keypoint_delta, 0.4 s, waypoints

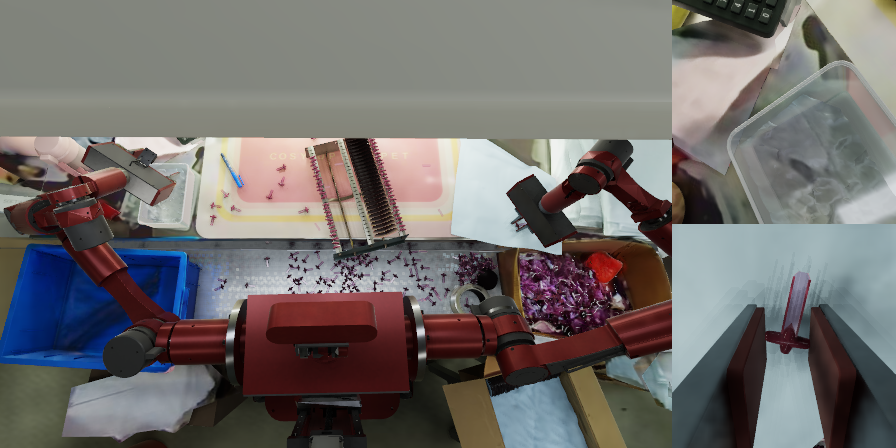R 487 860 251, 9 100 0, 44 -4 -90, 17. L -441 757 373, 1 81 58, 81 34 -48, 92. Base. Camera 1036, 0 96 28, 100 0 0

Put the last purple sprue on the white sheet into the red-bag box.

R498480500506499488495500511 L500500500496498502504501498 B500500500
